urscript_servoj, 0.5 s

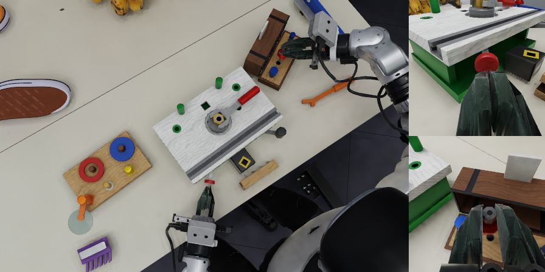R joints -28 -62 4 17 41 24 53, 354 -240 93, 66 60 -45, 66 -75 -3, 12. L joints 23 43 -15 -27 -26 -13 -20, 210 78 56, 70 -71 -10, -71 -70 1, 0. Camera 164 128 771, 20 -15 -97, -59 -81 1
servoj([-0.4845, -1.0841, 0.0617, 0.2976, 0.7156, 0.4105, 0.9328]) # right
rq_move(218) # right
servoj([0.4001, 0.7466, -0.2657, -0.4667, -0.4510, -0.2235, -0.3575]) # left
rq_move(255) # left

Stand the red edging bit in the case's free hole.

servoj([-0.4614, -1.0427, 0.0665, 0.3277, 0.6845, 0.3362, 0.9088]) # right
rq_move(255) # right
